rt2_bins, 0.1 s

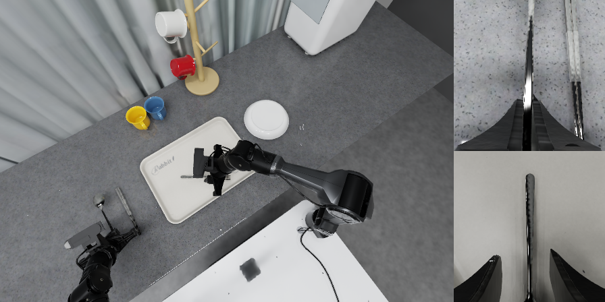R 342 -50 58, 27 42 -87, 83 -56 -1, 37. L 348 297 47, 57 -3 -82, -4 -100 1, 8. Camera 155 -4 760, 29 -20 -93, -56 -83 0

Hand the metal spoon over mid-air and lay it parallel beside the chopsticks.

0 128 128 124 128 128 128 158 128 127 125 129 130 128 255
